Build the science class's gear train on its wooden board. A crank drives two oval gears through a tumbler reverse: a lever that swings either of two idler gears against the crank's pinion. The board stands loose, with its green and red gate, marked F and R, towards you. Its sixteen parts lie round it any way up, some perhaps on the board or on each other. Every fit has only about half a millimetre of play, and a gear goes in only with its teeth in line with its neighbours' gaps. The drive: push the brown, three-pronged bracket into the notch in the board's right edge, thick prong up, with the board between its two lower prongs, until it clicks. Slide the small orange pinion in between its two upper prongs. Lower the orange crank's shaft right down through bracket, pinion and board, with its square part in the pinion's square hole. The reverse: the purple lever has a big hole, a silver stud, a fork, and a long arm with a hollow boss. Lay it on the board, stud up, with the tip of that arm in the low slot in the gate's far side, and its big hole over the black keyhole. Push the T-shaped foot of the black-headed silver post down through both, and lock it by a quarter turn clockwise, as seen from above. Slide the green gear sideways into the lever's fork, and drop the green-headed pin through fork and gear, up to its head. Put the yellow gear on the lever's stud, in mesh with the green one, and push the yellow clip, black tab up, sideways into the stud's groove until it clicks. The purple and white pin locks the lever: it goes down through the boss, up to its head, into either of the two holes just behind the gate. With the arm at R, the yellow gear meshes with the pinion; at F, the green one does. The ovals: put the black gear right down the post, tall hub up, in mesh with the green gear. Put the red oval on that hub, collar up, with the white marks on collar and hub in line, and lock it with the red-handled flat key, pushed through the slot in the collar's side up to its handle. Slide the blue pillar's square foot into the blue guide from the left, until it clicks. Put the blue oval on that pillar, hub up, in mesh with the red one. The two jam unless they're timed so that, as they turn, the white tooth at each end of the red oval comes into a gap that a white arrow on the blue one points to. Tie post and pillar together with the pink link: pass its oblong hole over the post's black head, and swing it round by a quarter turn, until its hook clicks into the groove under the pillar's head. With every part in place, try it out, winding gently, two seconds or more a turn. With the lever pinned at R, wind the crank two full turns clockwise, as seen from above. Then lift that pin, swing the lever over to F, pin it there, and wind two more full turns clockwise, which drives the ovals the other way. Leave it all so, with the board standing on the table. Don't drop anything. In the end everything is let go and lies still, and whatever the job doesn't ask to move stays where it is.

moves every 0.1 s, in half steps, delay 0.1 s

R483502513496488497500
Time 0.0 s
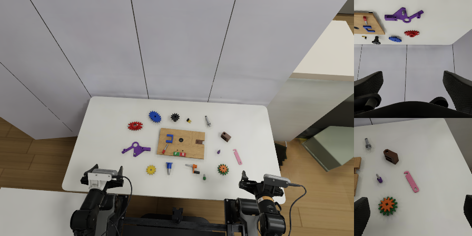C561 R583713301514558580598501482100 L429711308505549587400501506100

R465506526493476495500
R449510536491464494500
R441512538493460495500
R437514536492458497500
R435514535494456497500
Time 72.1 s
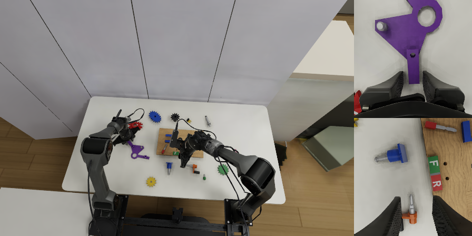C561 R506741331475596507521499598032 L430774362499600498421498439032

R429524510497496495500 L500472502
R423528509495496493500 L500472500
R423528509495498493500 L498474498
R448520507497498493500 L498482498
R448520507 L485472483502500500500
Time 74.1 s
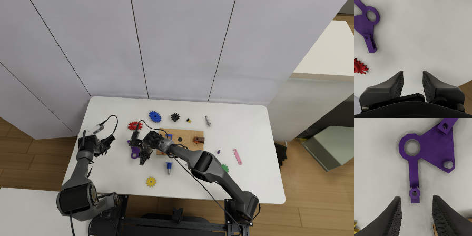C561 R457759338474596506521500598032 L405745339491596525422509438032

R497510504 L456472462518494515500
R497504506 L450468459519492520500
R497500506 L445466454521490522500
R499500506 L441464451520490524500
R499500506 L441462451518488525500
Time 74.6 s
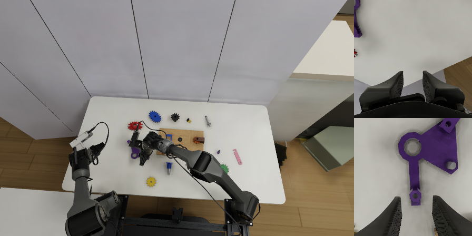C561 R456761338474596506521500598032 L395737329477590537426509434032

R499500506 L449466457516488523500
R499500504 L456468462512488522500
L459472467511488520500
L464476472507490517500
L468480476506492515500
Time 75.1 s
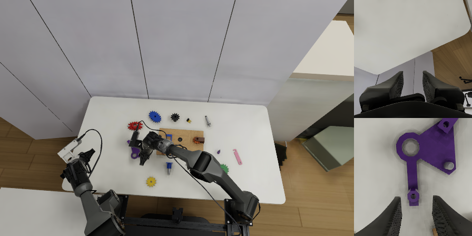C561 R456761338475596507521499598032 L385730320460581543432504427032

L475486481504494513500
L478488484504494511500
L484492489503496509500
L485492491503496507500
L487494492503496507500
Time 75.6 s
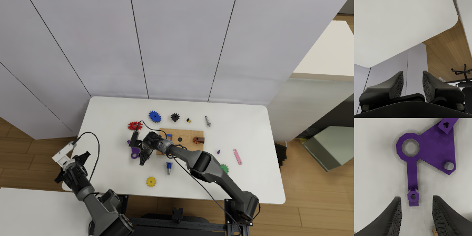C561 R456761338474596507521498598032 L380726316451576542435500424032

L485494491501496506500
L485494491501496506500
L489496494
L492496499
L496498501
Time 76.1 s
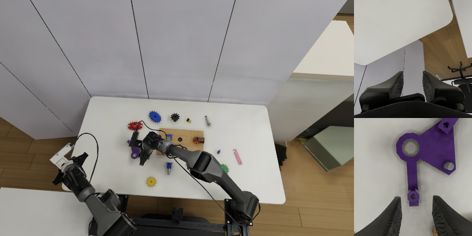C561 R456761338474596507521498598032 L378725314448575541437499422032

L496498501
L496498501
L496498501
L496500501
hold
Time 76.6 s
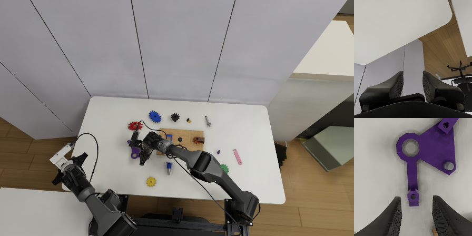C561 R456761338474596507521498598032 L378725314447574541437498422032

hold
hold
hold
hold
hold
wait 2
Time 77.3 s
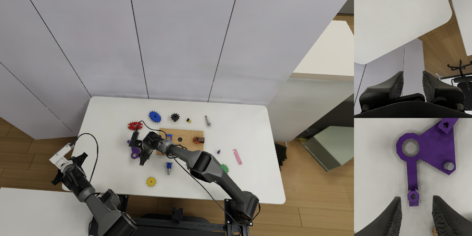C561 R456761338474596507521498598032 L377725314447574542437498422032

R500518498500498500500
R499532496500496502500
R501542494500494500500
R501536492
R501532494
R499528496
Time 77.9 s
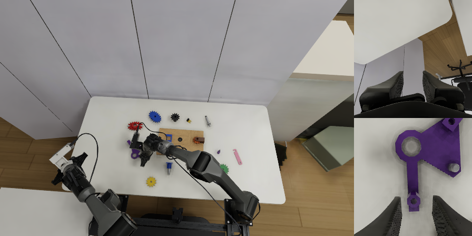C561 R456766338474596508519497598032 L377725314447574542437498422032

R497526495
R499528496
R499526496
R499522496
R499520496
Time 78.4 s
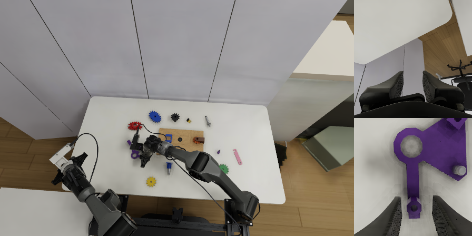C561 R456769338474596508519497598032 L377725314447574542437498422032

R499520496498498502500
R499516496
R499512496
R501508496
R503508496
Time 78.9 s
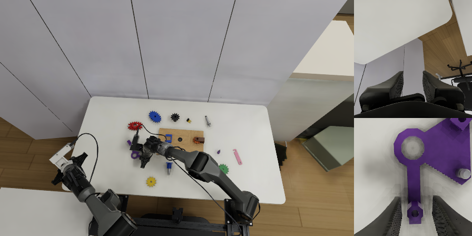C561 R455771338473596508518497598032 L377725314447574542437498422032

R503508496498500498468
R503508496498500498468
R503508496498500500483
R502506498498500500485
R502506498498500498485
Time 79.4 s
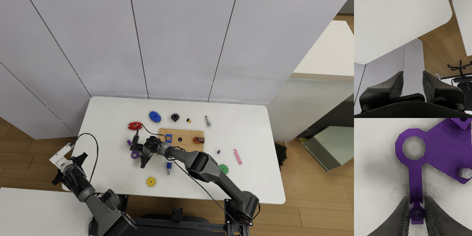C561 R455771338473596508518497598016 L377725314447574542437498422032

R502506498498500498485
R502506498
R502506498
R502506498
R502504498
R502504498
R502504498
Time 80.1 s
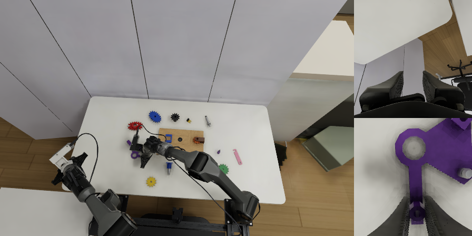C561 R455771338473596507518498598016 L377725314447574542437498422032

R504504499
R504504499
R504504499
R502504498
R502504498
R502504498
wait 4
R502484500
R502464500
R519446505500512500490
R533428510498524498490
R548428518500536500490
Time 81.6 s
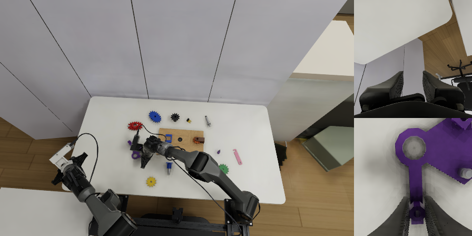C561 R457770337475597506521499598016 L377725314447574542437498422032

R553428532504544503490
R552432537507546505490
R549436543509548508490
R547440545510548510490
R547440545512548510490
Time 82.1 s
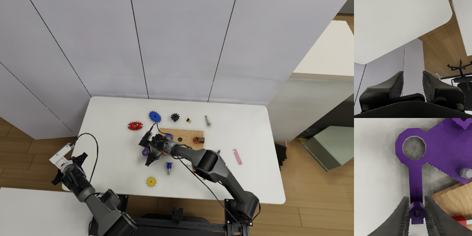C561 R470765338485599508549500587016 L377725314447574542437498422032

R549444545512548510490
R549446545512548510490
R547448543512548512490
R547450543514548513490
R549454543514548513490
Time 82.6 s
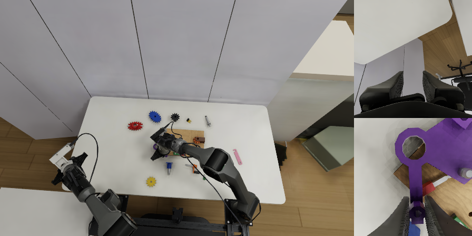C561 R483763342491599514575497566016 L377725314447574542437498422032

R549456543514548513490
R552456541514548513490
R554460542514548513490
R550462541514546513490
R542462540514542515490
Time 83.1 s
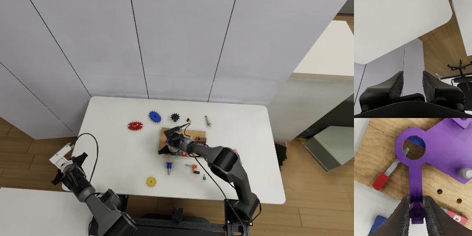C561 R496762346497598519593495536016 L377725314447574542437498422032

R526462535514530513490
R519468532514524513490
R513472531512518510490
R511476528512516510490
R508474526512512510490
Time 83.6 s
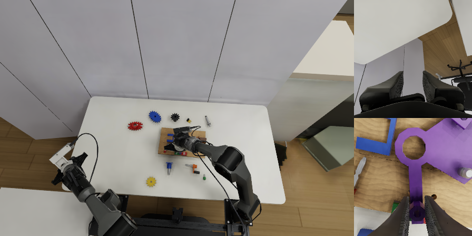C561 R504763348501598521599496515016 L377725314447574542437498422032

R505474527512512510490
R500470526512506510490
R496474524512504510490
R494480521511500508490
R492486521511500508490
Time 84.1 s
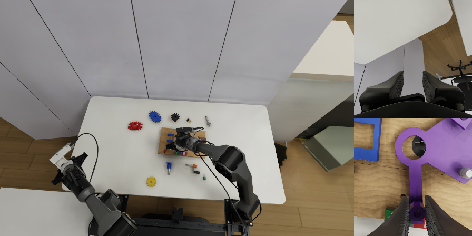C561 R506764349501597523600497508016 L377725314447574542437498422032

R492486521511500508490
R493484519509498508490
R493484519509498508490
R495484517509498506490
R495484517507498505490
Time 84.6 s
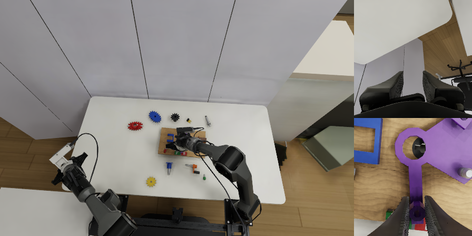C561 R506764350501597524600497507016 L377725314447574542437498422032

R495484517507498505490
R495484517507498505490
R495486515507498505490
R496486510505498505490
R495488505
R495488503
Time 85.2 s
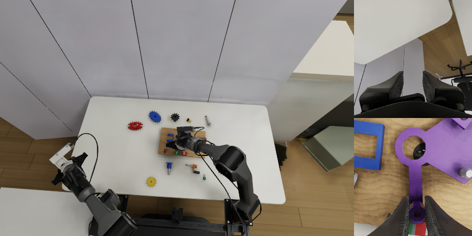C561 R506764351499597526600499508016 L377725314447574542437498422032

R496490501
R498490502
R498494502
hold
hold
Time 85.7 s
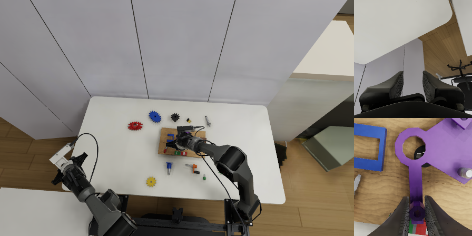C561 R505763352498596527600500508016 L377725314447574542437498422032

hold
R504482501
R508464499500504500490
R514476500
R516494501496506499490
R516510501496506499490
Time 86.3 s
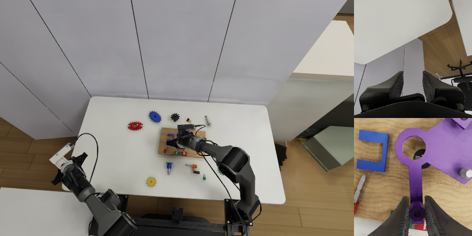C561 R506759353497596528600501508016 L377725314447574542437498422032

R517514497494506499490
R511520496496506499490
R505524495
R501524496
R501522496
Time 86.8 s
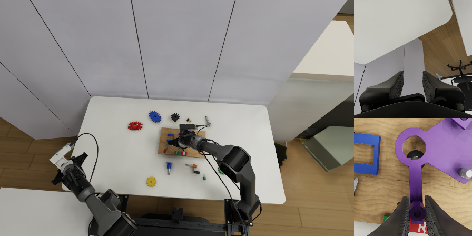C561 R508760353498596528600501506016 L377725314447574542437498422032

R503520494
R505518495
R505516495
R505516495
R505516495
R503514496
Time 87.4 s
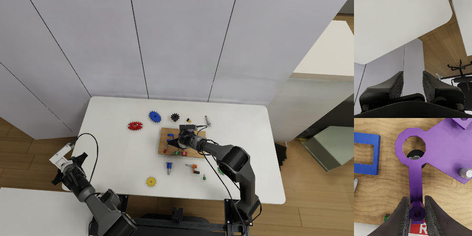C561 R508761353497596527600501505016 L377725314447574542437498422032

R502508498
hold
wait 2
R500506500
R500512498
R500514498500500498490
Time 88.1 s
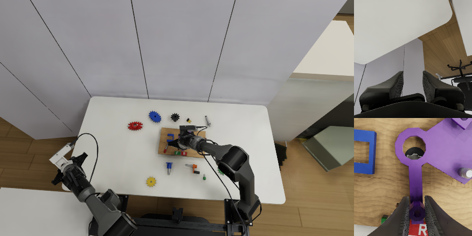C561 R508763352498596527600501505016 L377725314447574542437498422032

R500512500
R500512500
R500506502
hold
hold
